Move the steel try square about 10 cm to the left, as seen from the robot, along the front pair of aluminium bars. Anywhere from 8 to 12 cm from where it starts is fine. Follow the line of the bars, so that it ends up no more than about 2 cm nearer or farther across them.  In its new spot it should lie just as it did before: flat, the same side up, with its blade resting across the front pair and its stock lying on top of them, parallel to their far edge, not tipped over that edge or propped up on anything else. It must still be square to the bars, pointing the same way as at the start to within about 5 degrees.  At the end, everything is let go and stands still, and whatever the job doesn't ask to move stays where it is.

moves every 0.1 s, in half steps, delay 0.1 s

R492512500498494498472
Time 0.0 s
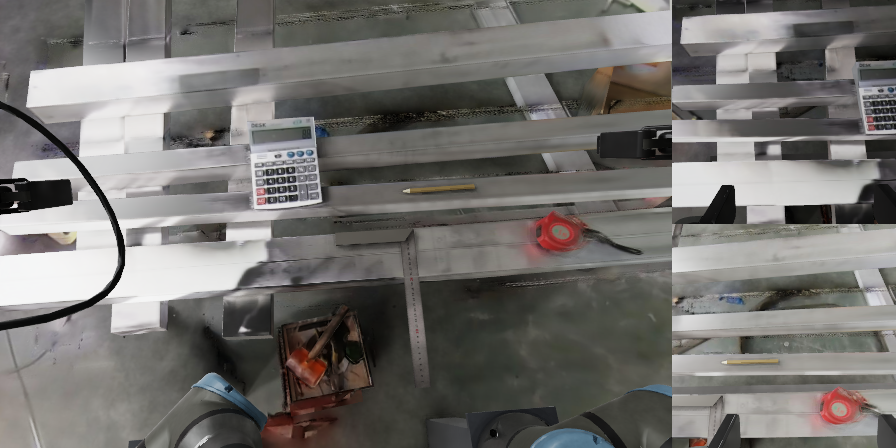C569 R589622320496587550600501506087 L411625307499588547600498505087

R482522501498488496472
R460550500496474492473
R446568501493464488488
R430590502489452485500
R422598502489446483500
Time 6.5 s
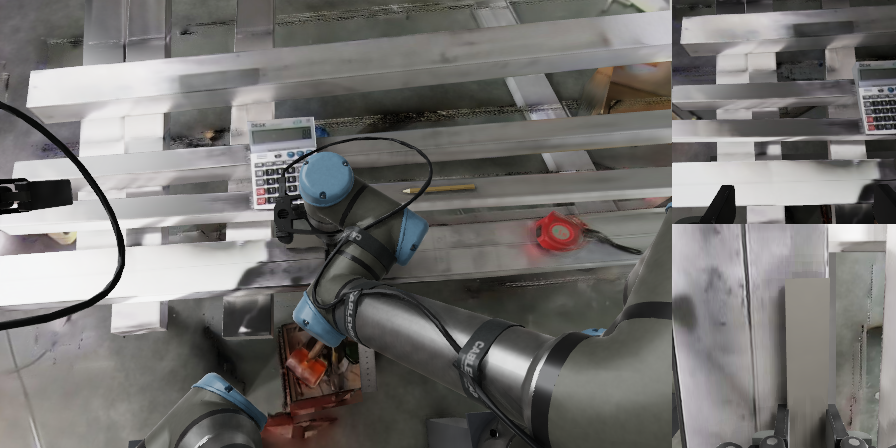C569 R497722324499600506495494600026 L411625307499588547600498505087

R500502500502500500534
R500502500500500500534
R500500498500500500527
R500486500500500500514
R500472500
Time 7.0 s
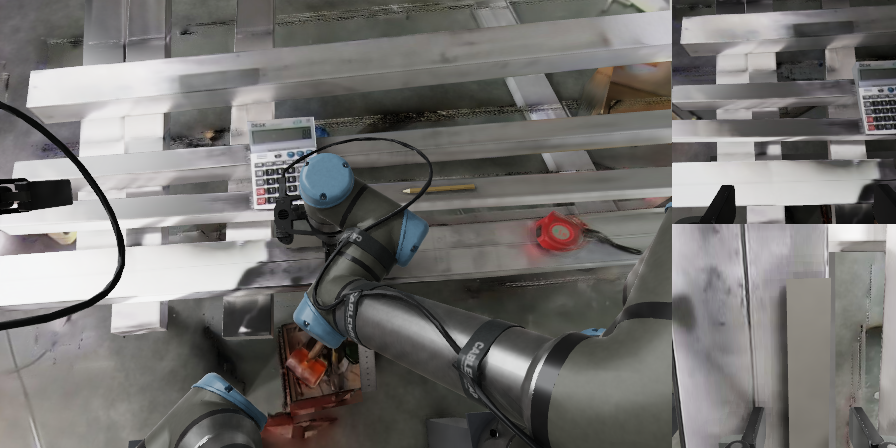C569 R497722324499600507495493600059 L411625307499588547600498505087

R500442500
R498422502
R498404502
R498400502
R500416500
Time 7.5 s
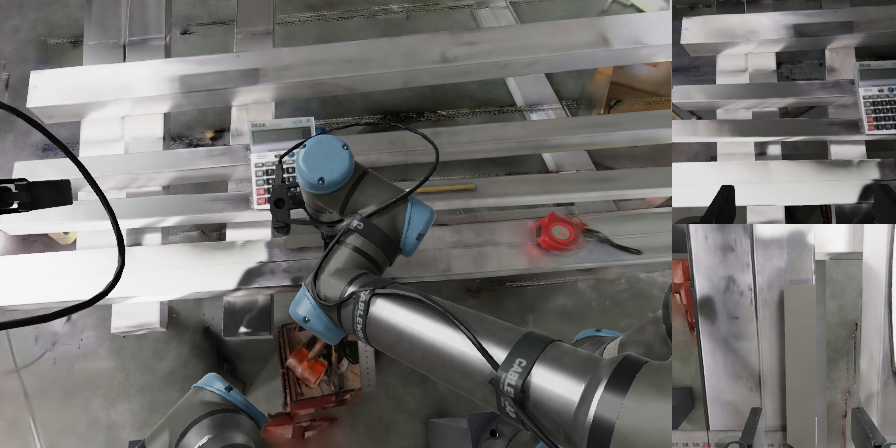C569 R497706324500600507495493600059 L411625307499588547600498505087

R498434502
R500466500
R498482502
hold
hold
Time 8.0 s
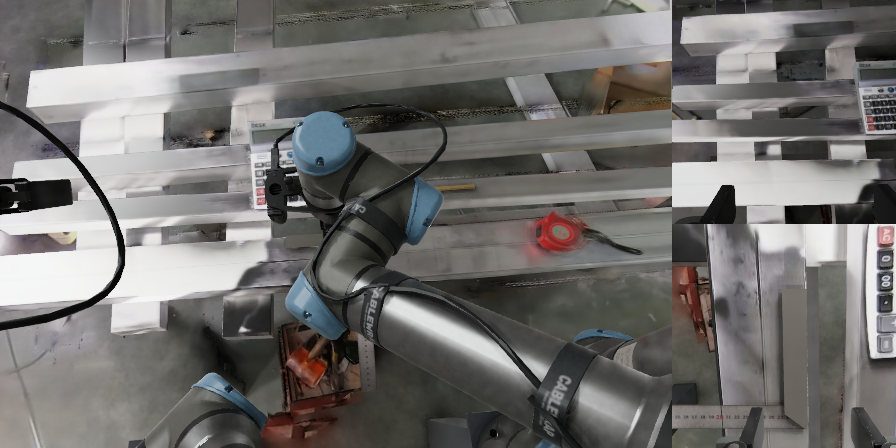C569 R497698324499600507495493600059 L411625307499588547600498505087

hold
hold
hold
hold
hold
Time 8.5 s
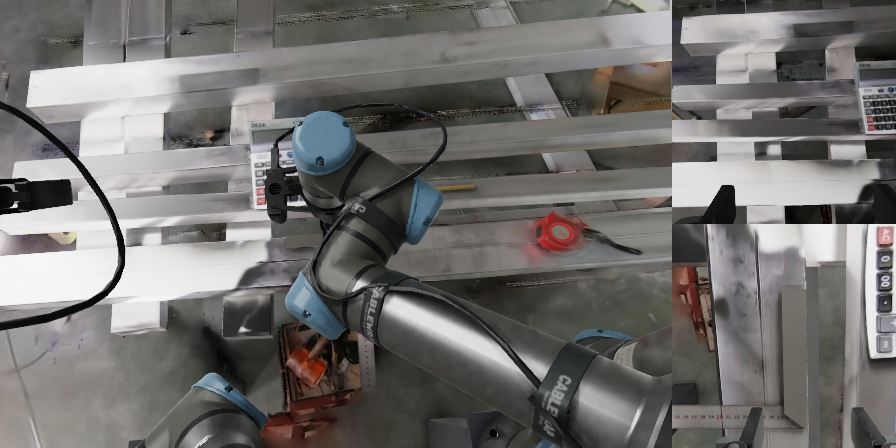C569 R497698324499600507495493600059 L411625307499588547600498505087

hold
hold
hold
hold
hold
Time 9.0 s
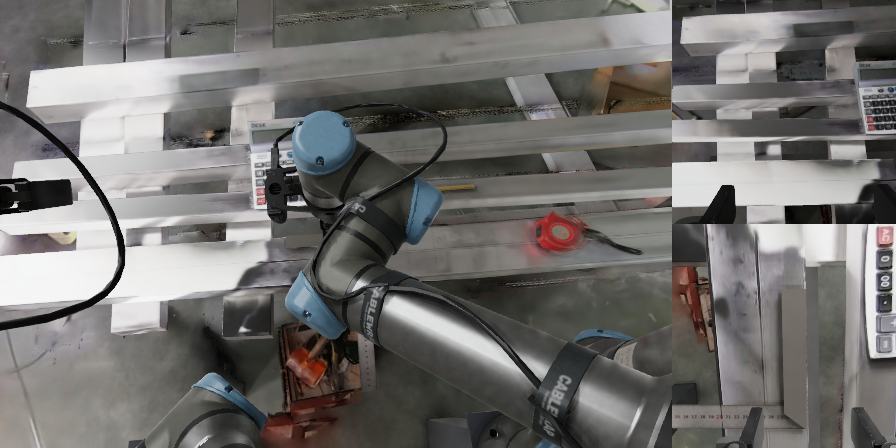C569 R497698324499600507495493600059 L411625307499588547600498505087

done
